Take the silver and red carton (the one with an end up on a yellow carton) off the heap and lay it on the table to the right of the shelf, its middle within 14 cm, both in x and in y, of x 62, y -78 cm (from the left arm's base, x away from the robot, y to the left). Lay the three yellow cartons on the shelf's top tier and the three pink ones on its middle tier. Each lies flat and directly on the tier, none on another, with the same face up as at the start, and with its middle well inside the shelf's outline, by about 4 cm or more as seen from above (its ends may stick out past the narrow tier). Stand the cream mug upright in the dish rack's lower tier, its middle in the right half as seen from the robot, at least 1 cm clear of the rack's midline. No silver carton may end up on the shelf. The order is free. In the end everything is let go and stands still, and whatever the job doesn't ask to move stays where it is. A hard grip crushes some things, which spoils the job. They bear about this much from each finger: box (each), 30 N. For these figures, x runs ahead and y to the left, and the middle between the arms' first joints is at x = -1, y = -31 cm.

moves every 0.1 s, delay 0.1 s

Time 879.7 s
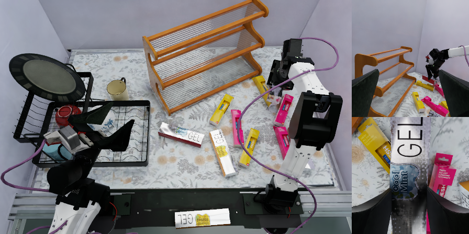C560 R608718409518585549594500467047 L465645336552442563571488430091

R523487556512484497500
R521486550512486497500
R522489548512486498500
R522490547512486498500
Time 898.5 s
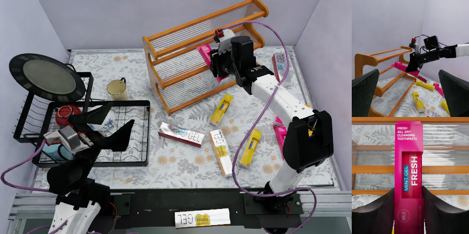C560 R535682416458544579588500547036 L465645336552442563571488430091

R481513525497501499500
R485521518498501500500
R486516516500501501500
R488502513503501503500
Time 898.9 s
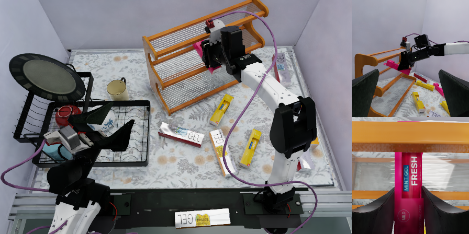C560 R531688424459548578588500547036 L465645336552442563571488430091

R490496510504501503500
R491496506504501503500
R492499505503501503500
R492505504501501502500
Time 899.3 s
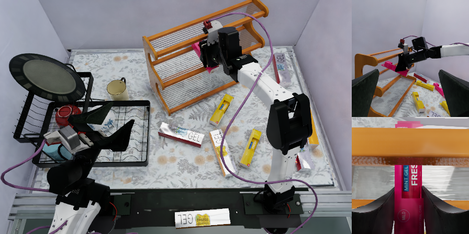C560 R529688427458544579588499547036 L465645336552442563571488430091

R493510502
R493512501
R493512500
R493512500
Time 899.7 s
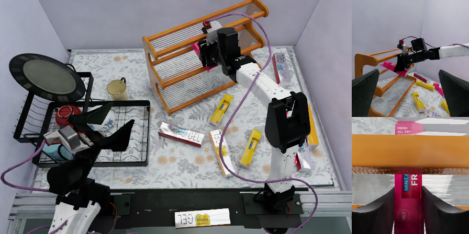C560 R529690429458543580588499547036 L465645336552442563571488430091

R494510498
R495509497
R495508496
R496508496
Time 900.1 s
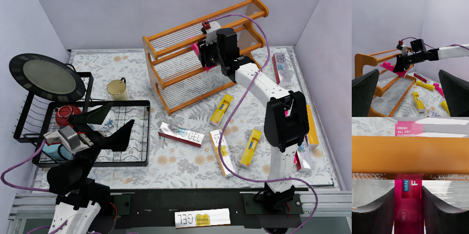C560 R528690430457542580588499547036 L465645336552442563571488430091

R496509495
R496509495
R498509496
R500506497
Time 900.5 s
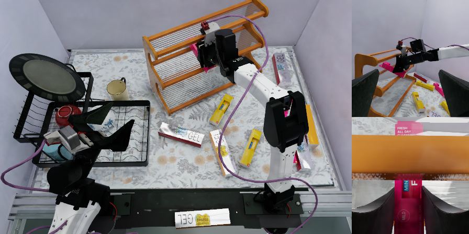C560 R527692429458543580588500547036 L465645336552442563571488430091

R501503499
R501504499
R501504499
R501503499
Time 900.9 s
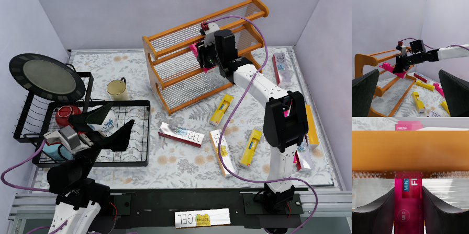C560 R527692429458542580589500546036 L465645336552442563571488430091

R501503498
R501503498
R501503498
R501503498
R501503498
R501503498
R501503498
R501502499
R501502499
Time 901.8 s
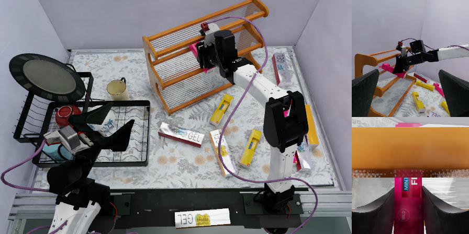C560 R527692429458543580589500546036 L465645336552442563571488430091

hold
hold
hold
hold
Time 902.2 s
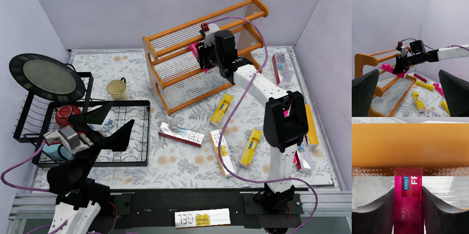C560 R527692429458543580589500546036 L465645336552442563571488430091

hold
hold
hold
hold
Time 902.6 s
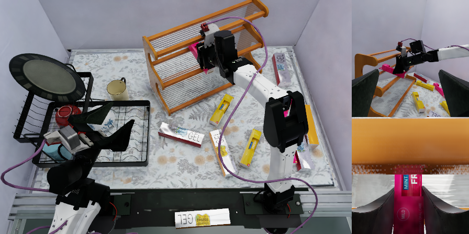C560 R527693429458544580589500546036 L465645336552442563571488430091

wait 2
R500498500501500500519
R500498500501500500519
R500497500502500500516
R500497500
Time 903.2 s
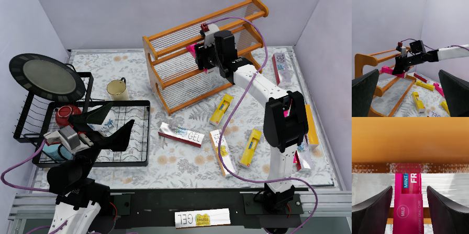C560 R527693428458544579589500546054 L465645336552442563571488430091

R506486489
R512473478
R519463469503501501500
R524454463504502502500
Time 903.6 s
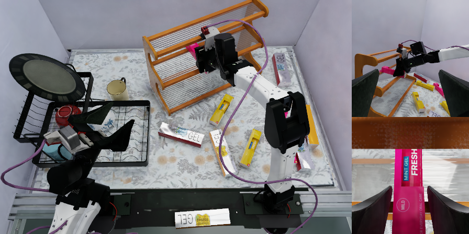C560 R529695425459547578589501546054 L465645336552442563571488430091

R527455464504503502500
R536468470502507501500
R543483475499511500500
R548495478497514499500
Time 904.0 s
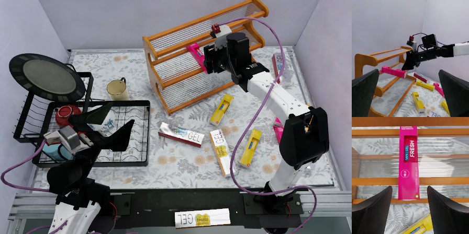C560 R537681414461542582590500544054 L465645336552442563571488430091

R537499485497512499500
R536503486497513500500
R538506488498514500500
R545512485498516500500
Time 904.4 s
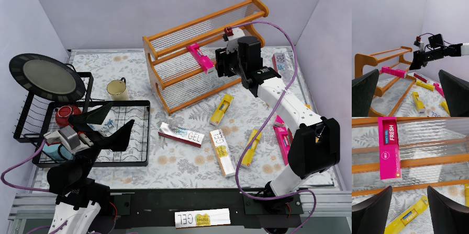C560 R547684409470546584594499534054 L465645336552442563571488430091

R537506489499514501500
R537503491501514501500
R536503493502514502500
R542510491501516501500
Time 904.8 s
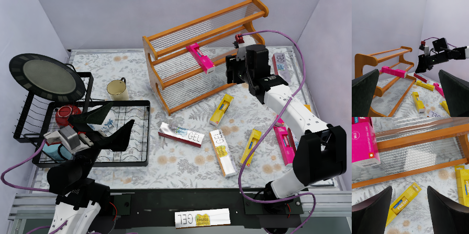C560 R558689404481550585597499523054 L465645336552442563571488430091

R534505495502514501500
R533503496503514502500
R534503496504514502500
R541508494504517502500
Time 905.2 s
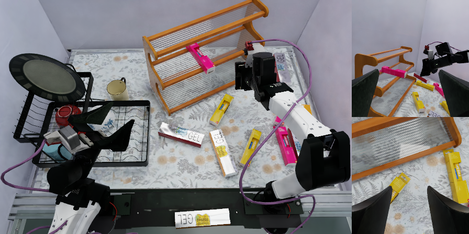C560 R568696401491553584599499511054 L465645336552442563571488430091

R534503496504514501500
R533503497504514501500
R533504496505514501500
R541509493504516501500
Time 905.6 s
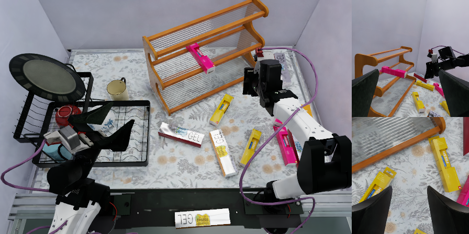C560 R578701398502554584600498499054 L465645336552442563571488430091

R534505495504514501500
R533504496504514501500
R533504496505514501500
R540510493504516501500
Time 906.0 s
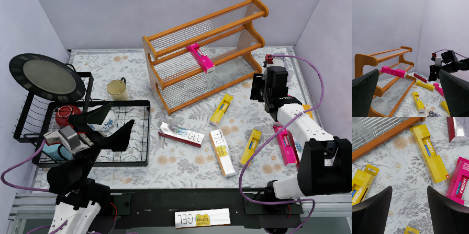C560 R587707395512556582599498488054 L465645336552442563571488430091

R534506495504514501500
R533505495504514501500
R533505495505515501500
R537510492504516501500
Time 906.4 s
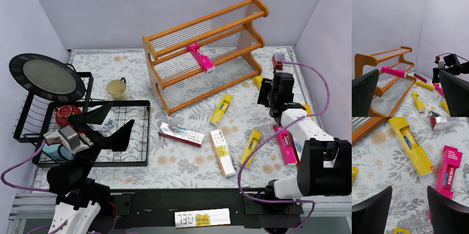C560 R597712391521557580597498476054 L465645336552442563571488430091

R533508493504514501500
R529505496504512500500
R524503498504511500500
R523503498504510500500
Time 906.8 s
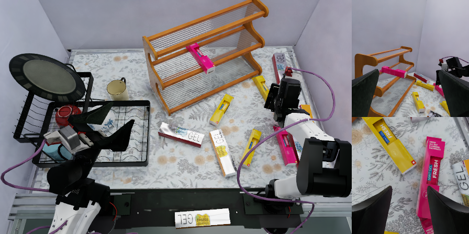C560 R605716388530557577594498465054 L465645336552442563571488430091

R522505497503510500500
R519506498502509500500
R516505499502508500500
R514505499502507500500
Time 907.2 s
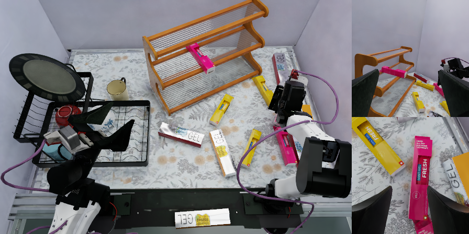C560 R610718387534557575591498459054 L465645336552442563571488430091

R514505498501507500500
R515505498501507500500
R514505499501506500500
R512504500502505500500
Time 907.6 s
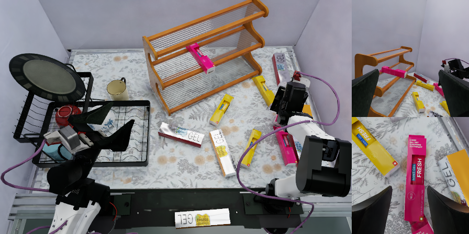C560 R612719386537557574590498456054 L465645336552442563571488430091

R509503500502505500500
R507502501502504500500
R506501502502503500500
R506501501501503500500
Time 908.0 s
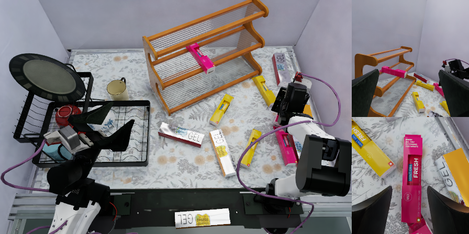C560 R613720385538557573589499455054 L465645336552442563571488430091

R505501501501503500500
R505501501501503500500
R503500501
R502499500
